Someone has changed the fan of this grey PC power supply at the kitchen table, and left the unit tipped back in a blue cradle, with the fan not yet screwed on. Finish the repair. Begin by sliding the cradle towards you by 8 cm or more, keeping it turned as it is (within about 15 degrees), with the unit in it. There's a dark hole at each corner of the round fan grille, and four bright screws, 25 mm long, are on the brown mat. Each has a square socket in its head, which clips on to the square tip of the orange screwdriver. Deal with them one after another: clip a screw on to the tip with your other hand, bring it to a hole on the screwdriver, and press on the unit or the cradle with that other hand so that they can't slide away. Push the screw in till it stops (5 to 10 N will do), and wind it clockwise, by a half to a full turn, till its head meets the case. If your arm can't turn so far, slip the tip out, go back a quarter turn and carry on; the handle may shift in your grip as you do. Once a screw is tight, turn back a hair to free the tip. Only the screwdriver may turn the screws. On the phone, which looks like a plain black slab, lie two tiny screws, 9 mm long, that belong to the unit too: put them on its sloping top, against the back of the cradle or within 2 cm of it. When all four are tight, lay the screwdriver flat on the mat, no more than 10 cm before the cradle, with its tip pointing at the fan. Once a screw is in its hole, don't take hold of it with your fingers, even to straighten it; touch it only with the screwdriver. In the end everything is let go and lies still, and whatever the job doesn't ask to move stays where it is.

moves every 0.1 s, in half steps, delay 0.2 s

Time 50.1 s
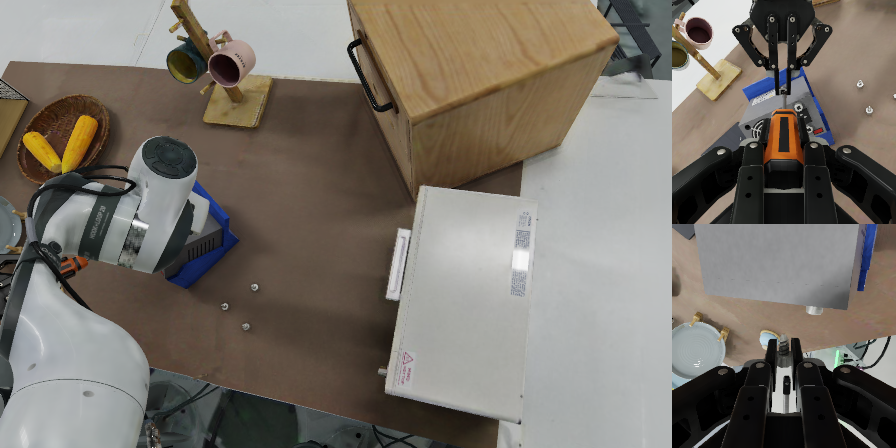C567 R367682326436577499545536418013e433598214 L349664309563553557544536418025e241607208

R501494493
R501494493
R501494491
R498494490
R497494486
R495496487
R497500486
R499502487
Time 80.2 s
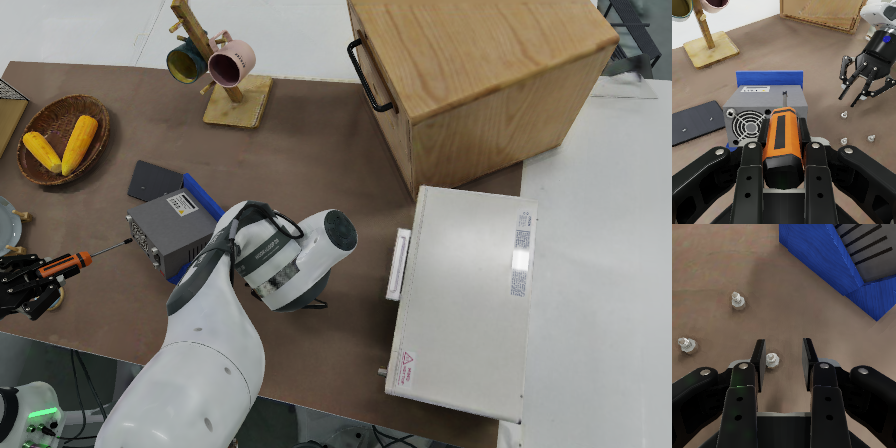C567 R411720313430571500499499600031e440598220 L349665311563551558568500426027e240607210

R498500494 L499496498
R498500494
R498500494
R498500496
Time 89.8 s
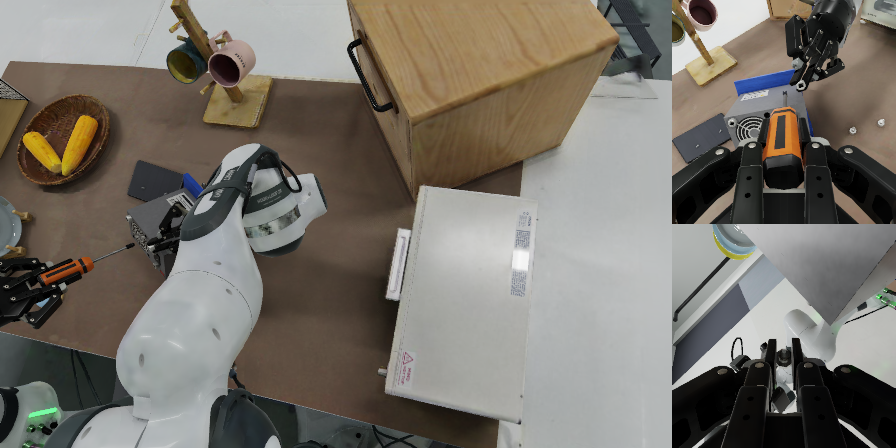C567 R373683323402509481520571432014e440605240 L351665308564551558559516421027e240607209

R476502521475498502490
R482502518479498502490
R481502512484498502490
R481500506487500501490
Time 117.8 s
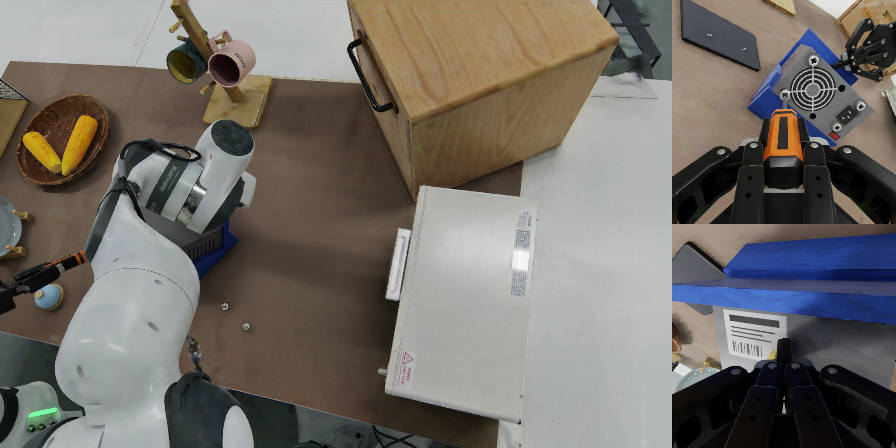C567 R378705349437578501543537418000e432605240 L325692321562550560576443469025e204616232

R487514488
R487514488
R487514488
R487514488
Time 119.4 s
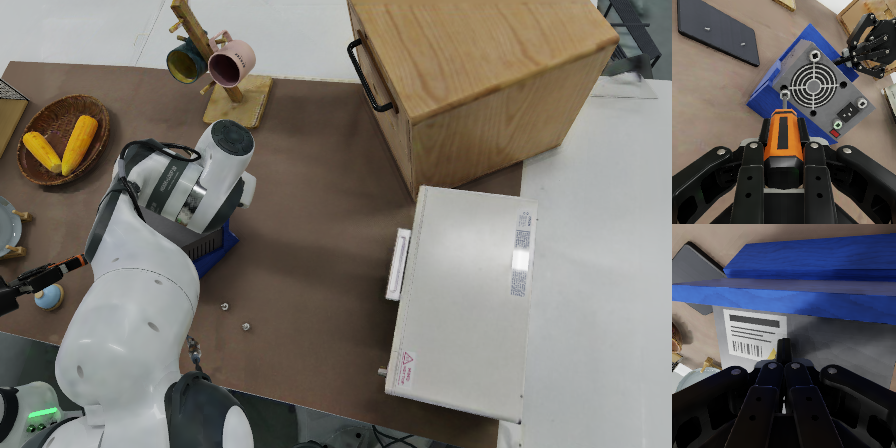C567 R378705349437578501543537418000e432605240 L326693321563551558575442469025e203616235

R487514488 L503506507504498505490
R487514488 L503504507504498505490
R487514488 L503504507504498505490
R487514488 L503504507504498505490
R487514488 L506508510504498505490
R487514488 L510510513504498505490
R487514488 L511512517504498505490
R487514488 L514514518506498504490
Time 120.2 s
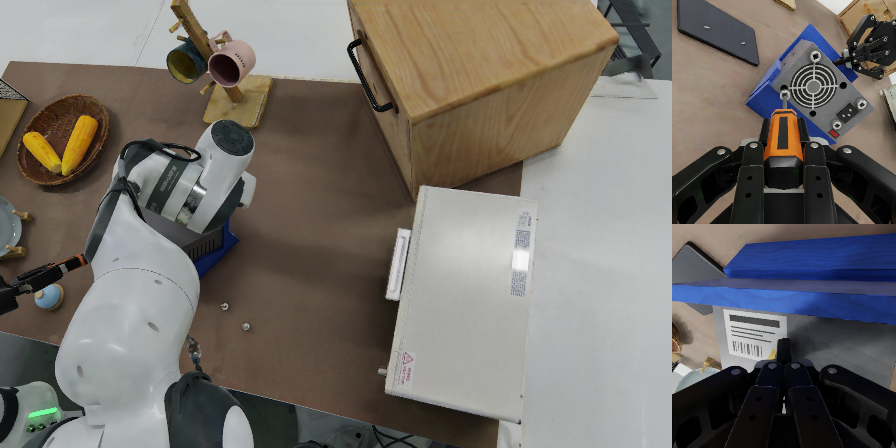C567 R378705349437578501543537418000e432605240 L326693321564551558575441470025e202617236

R487514488 L516516517504498505490
R487514488 L512514514
R487514488 L506510510e496502528
R487514488 L505508507e495504519
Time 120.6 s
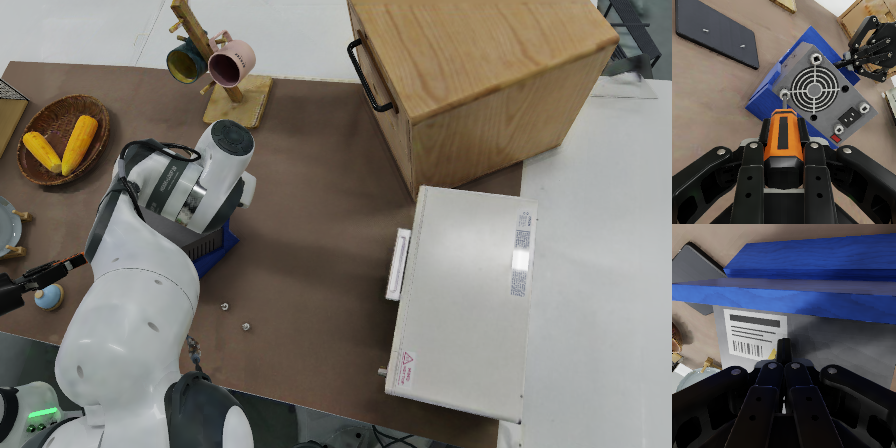C567 R378705349437578501543537418000e432605240 L328694323563551559576442470025e202617240

R487514488 L504508505
R487514488 L504508505
R487514488 L504508505504500505490
R487514488 L504508505504500505490
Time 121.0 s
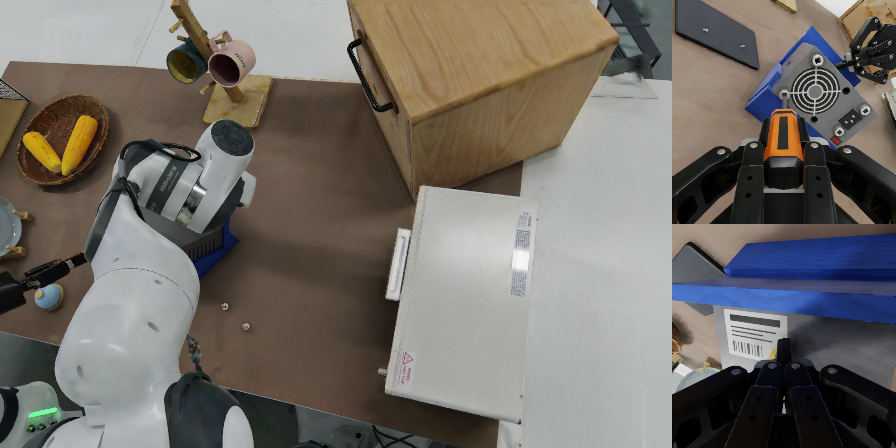C567 R378705349437578501543537418000e432605240 L328694324563551559575441470025e202617241

R487514488 L504508505504500505490
R487514488 L504508505504500505490
R487514488 L504508505504500505490
R487514488 L504508505505500507490
R487514488 L504508505505500507490
R487514488 L504508505505500507490
R487514488 L504508505505500507490
R487514488 L503506503502502506490
R487514488 L504506500499504507490
R487514488 L504506500522522528490
R487514488 L504506500544542549490
R487514488 L504508500563556565490
R487514488 L504508500572562574490
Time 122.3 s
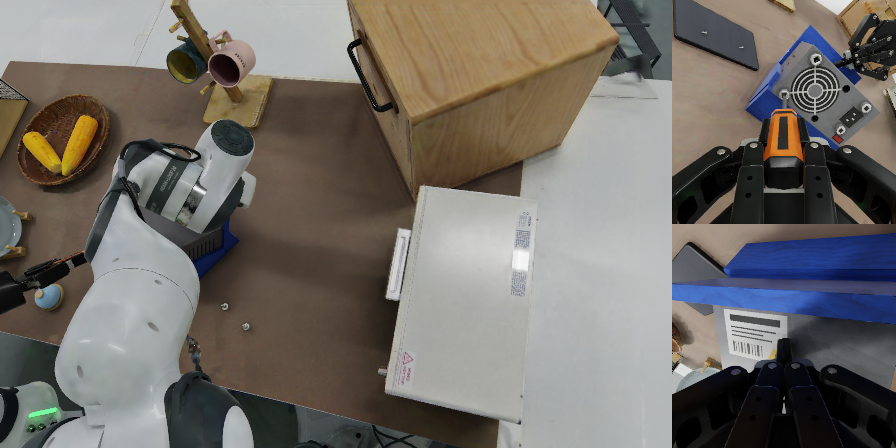C567 R378705349437578501543537418000e432605240 L328694324563551558577450460025e203616241

R487514488 L502508499575564577490
R487514488 L502508499576566579490
R487514488 L500508500578566578490e549470487
R487514488 L500508500578566578490e541478490
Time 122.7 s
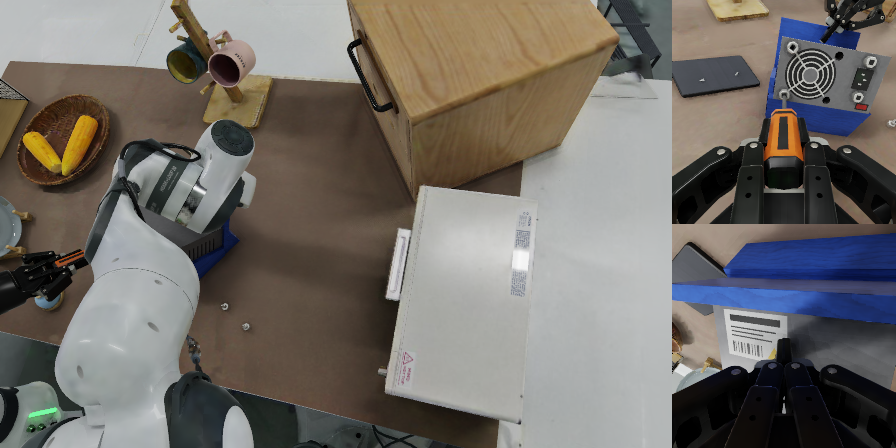C567 R378705349437578501543537418000e432605240 L328694324564551558568498427025e209611238

R487514488 L498510501578566578490
R487514488 L498510501578566578490
R487514488 L497508503584568582490
R487514488 L497508503587572585490e540482486
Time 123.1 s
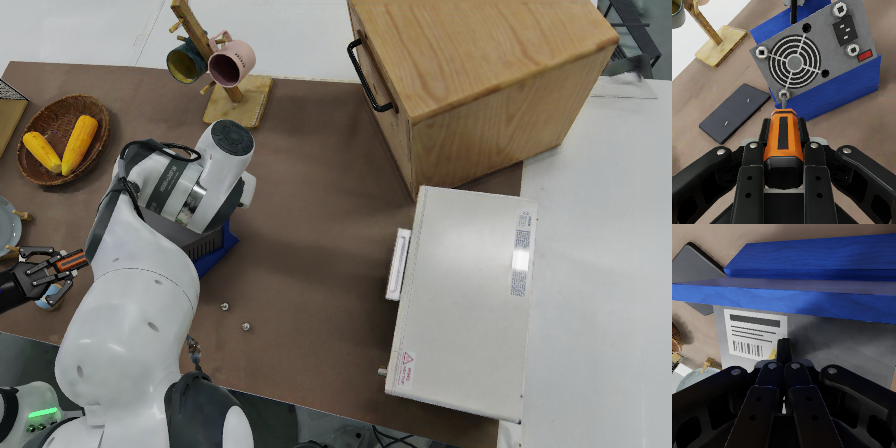C567 R378705349437578501543537418000e432605240 L329694323564551557532550419025e214609236

R487514488 L497508503590574588490e529486490
R487514488 L496508506594576591490
R487514488 L496508506596578590490
R487514488 L496506506596578592490
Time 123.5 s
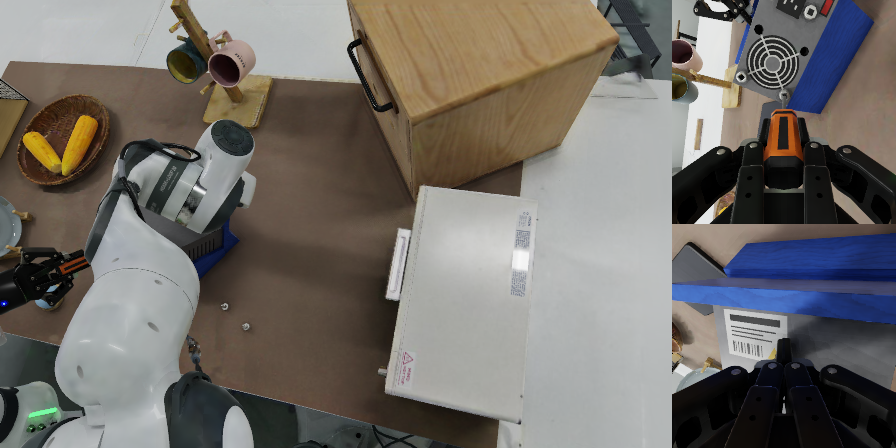C567 R378705349437578501543537418000e432605240 L329694323564552557479583448025e218607234

R487514488 L495506509596578592490
R487514488 L495504509598580592490
R487514488 L495504509598580592490
R487514488 L497502510598580592490
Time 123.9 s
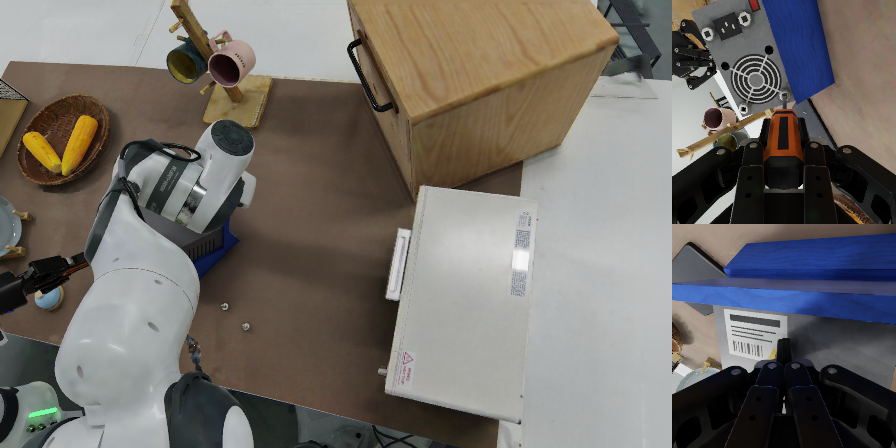C567 R378705349437578501543537418000e432605240 L329695323563553557433574505025e220606234

R487514488 L497502510598580592490
R487514488 L499500509600580591490
R487514488 L499500509600580591490
R487514488 L501500508600580591490
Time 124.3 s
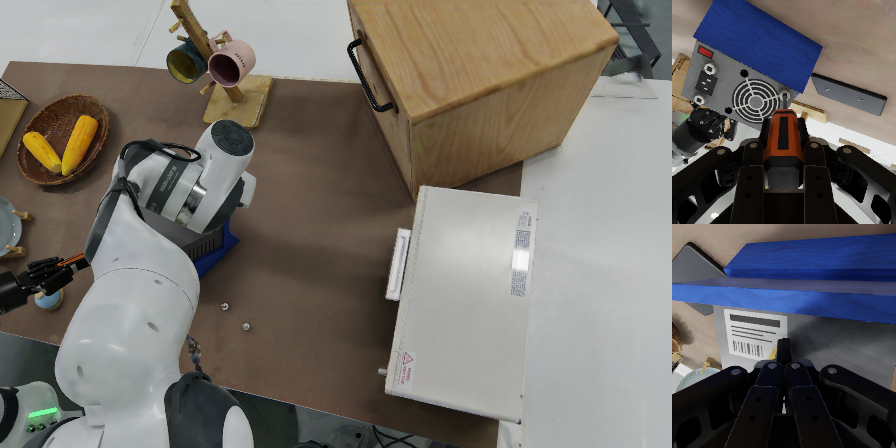C567 R378705349437578501543537418000e432605240 L329696323563553556424526560025e221606233

R487514488 L501500508600580591490
R487514488 L502500506600582591490
R487514488 L504500505574558565490
R487514488 L503502503547538541490
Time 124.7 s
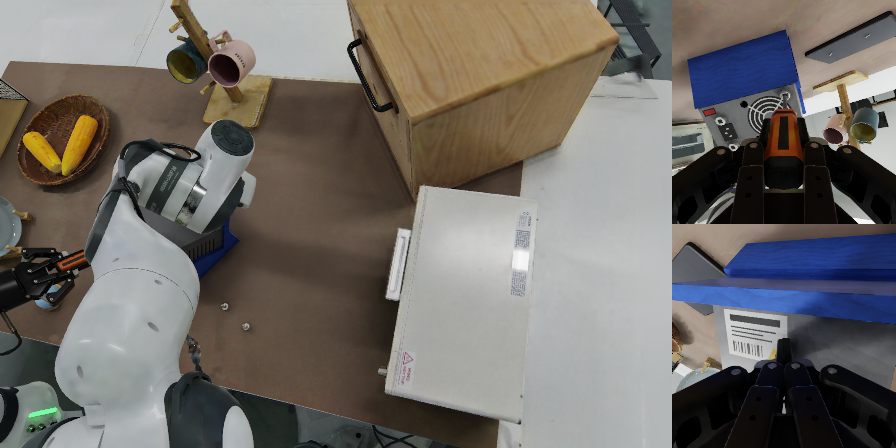C567 R378705349437578501543537418000e432605240 L328695323563554557456464582026e221606233

R487514488 L503502503530522525490
R487514488 L503502503520514518490
R487514488 L503502503516510513490
R487514488 L503502503515508511490
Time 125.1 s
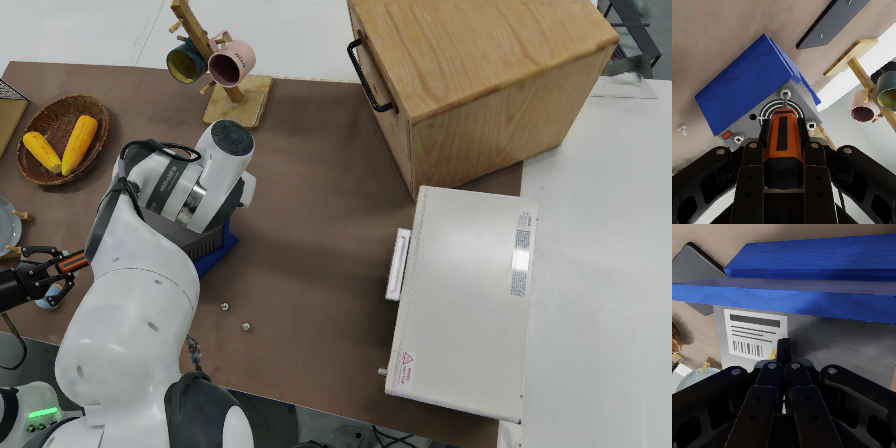C567 R378705349437578501543537418000e432605240 L328695324563554557473447580026e221606233

R487514488 L503502503512506508490
R487514488 L503502503509504507490
R487514488 L503502501509504505490
R487514488 L503504501509502505490
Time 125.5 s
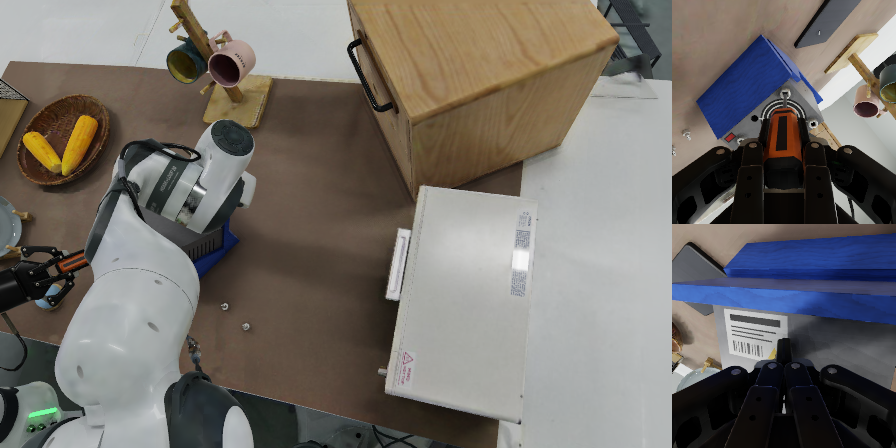C567 R378705349437578501543537418000e432605240 L328695324563554557476444579026e221606233

R487514488 L503504501506502504490
R487514488 L503504501506502504490
R487514488 L503504501506502504490
R487514488 L501504502515510511490
R487514488 L501504502524516521490
R487514488 L503504501522516517490
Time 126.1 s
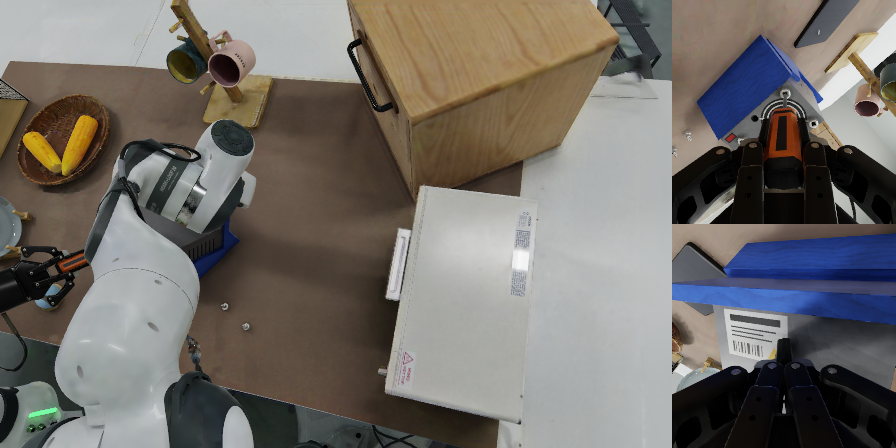C567 R378705349437578501543537418000e432605240 L328695324563554557478443579026e221606233

R487514488 L501504502516510513490e500500500
R487514488 L501504502512506508490
R487514488 L501504502509504507490
R487514488 L501504502507502506490
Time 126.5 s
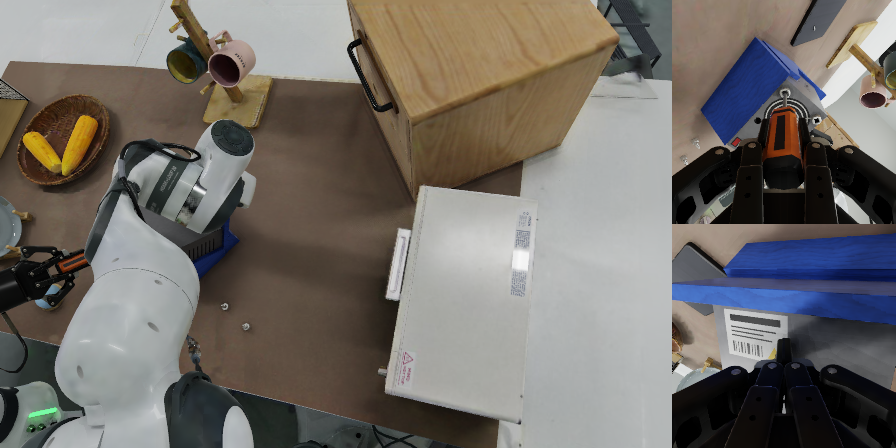C567 R378705349437578501543537418000e432605240 L329695324563554557485437576027e221606233

R487514488 L501504502506502504490
R487514488 L501504502506502504490
R487514488 L501504502505502502490
R487514488 L501504502
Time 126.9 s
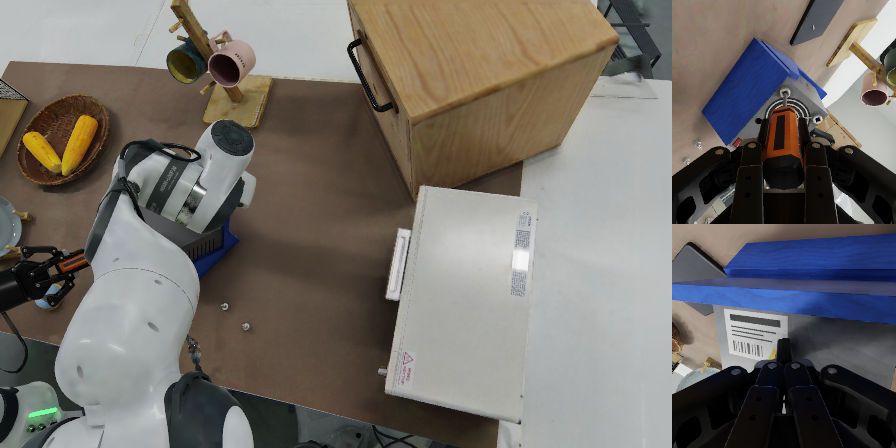C567 R378705349437578501543537418000e432605240 L329695324563554557486436576027e221606233

R487514488 L501504502
R487514488 L501504502
R487514488 L501504502
R487514488 L501504502
R489514489 L501504502486484486490
R493514492 L501504502467468468490
R494514496 L498504501468470470490e470512517
R497514499 L496502500478478477490e467514514
R497514499 L494500496487486484490
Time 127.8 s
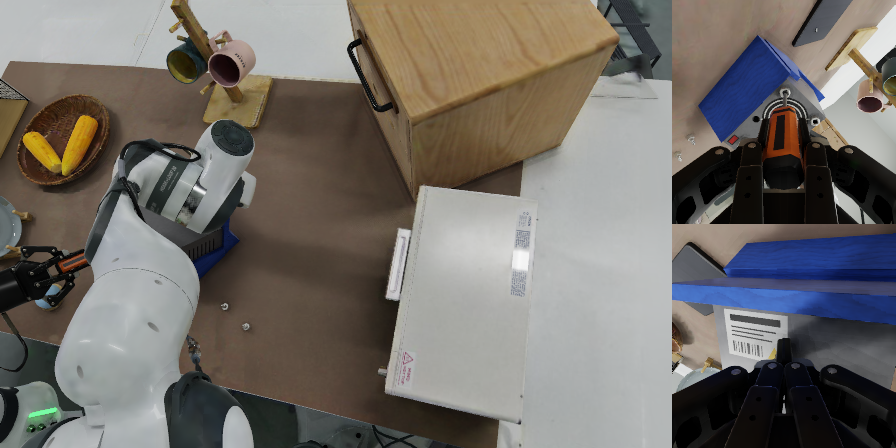C567 R378705349437578501543537418000e432605240 L329695324562554557475445580027e220606233

R497514499 L491500495491488489490
R497514499 L488498492492488490490
R497514499 L487494490491488489490
R497514499 L482494488490488487490e465522478
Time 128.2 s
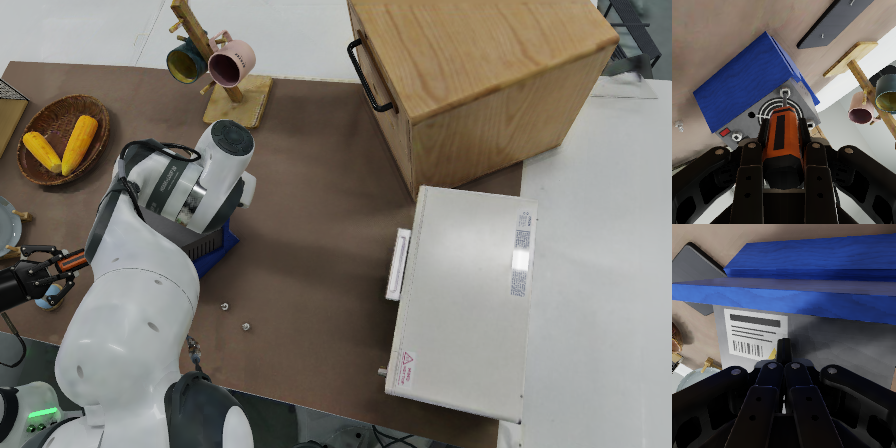C567 R378705349437578501543537418000e432605240 L329695324562554556468451581027e218607235

R497514499 L479492487490486487490e461524473
R497514499 L478490483490488487490
R497514499 L475488482490488487490
R497514499 L472486479497494493490
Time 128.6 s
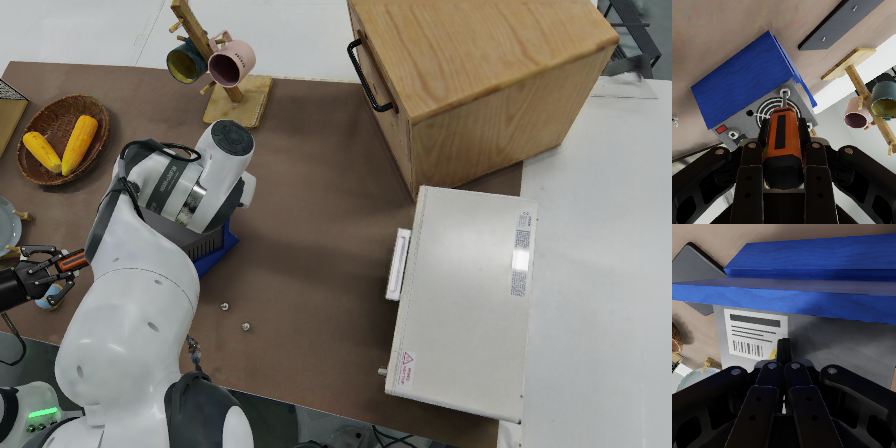C567 R378705349437577501543537418000e432605240 L329695323562554557463456582027e217607234

R499512498 L470484480503500497490
R499512498 L469482478504502500490
R499512498 L472482479505504502490
R510492504 L484460472498496494490
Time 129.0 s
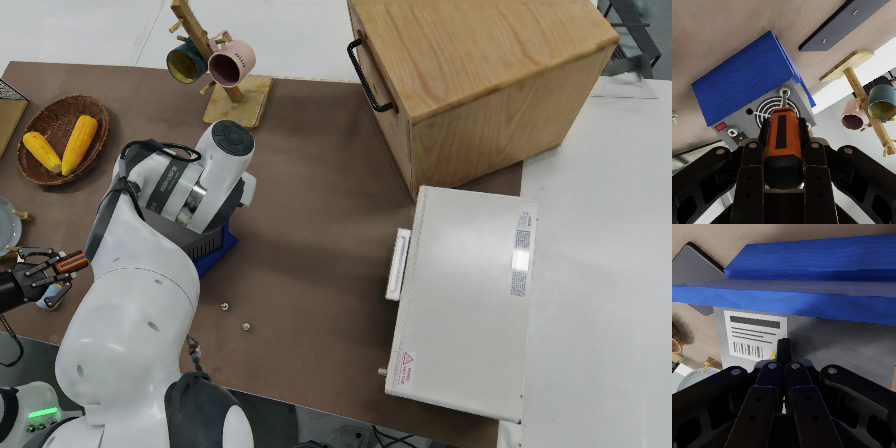C567 R378705349437577501543537417000e432605240 L327694322562554557463456582026e216608232

R522470511 L500440463488490487490
R528466506503490503531 L510422457482484482490
R536462503512482502531 L513412458480480478490
R539462499516478502530 L512416465480480478490
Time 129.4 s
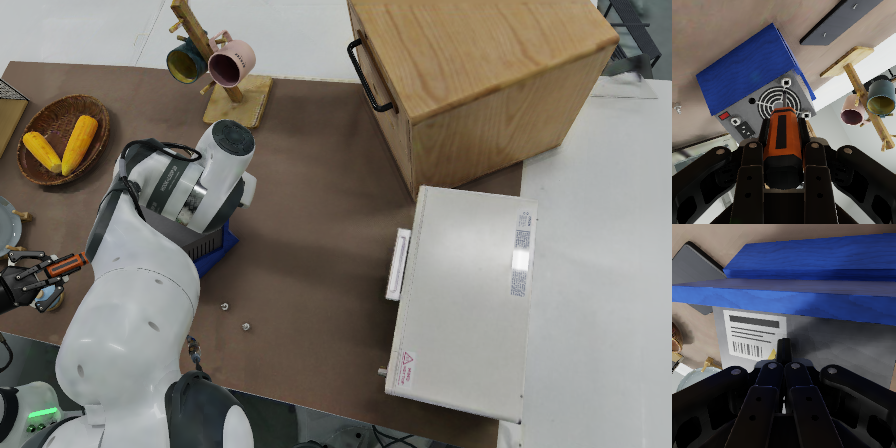C567 R378705348436577500543536417001e433605240 L328688318562554556460460582026e219609223

R540462492522472502517 L512414467478478477490
R543462483526468500500 L514412466477476475490
R541462479526468500500 L513416469478476477490
R544464471528468499500 L515412468478476477490
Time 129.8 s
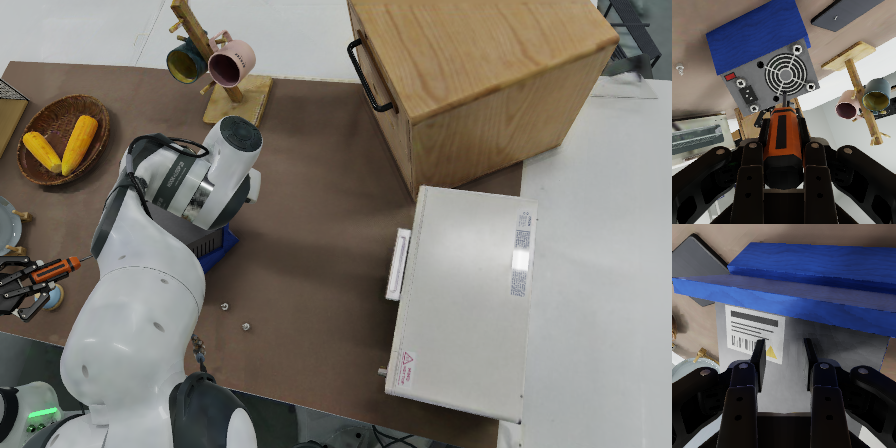C567 R381704348435576500551543426031e433605239 L332676312563554556451473583026e230611209

R546464466529466501500 L517410467478474477490e575532424
R546466464528468499500 L516414470478476477490e558530442
R547464461529468501500 L518412469478476477490
R547464461529468501500 L515410468478476477490
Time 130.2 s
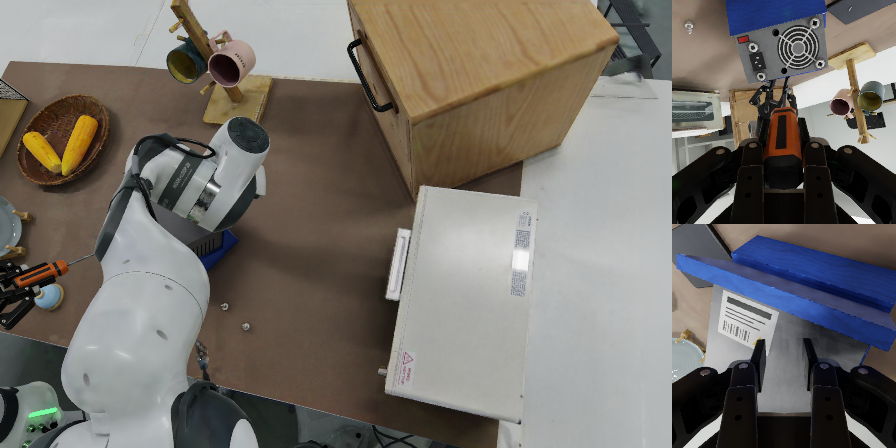C567 R385703346435576499561552440031e434604237 L336665307563554556441487580026e241613198

R543464463529470501500 L511418474479476481490
R546464459531466502500 L510428477482478483490
R546464455536462503500 L512438478483484485490
R547466452538458504500 L512448478483486485490e469484530
